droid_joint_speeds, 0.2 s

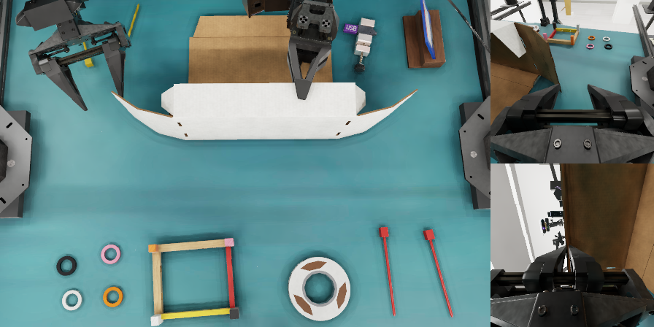R joints -40 34 9 69 106 -44, 74 -82 153, -97 24 -7, 6 -6 -100, 3. L joints 59 21 36 -44 89 157, 100 239 72, -86 -29 -42, -30 95 -3, 56. Camera -166 4 766, 21 0 -98, -2 -100 0

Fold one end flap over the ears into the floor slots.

[0.00, 0.00, 0.00, 0.00, 0.00, 0.00, 1.00, -0.09, -0.10, 0.25, -0.12, -0.11, 0.05, 0.13]
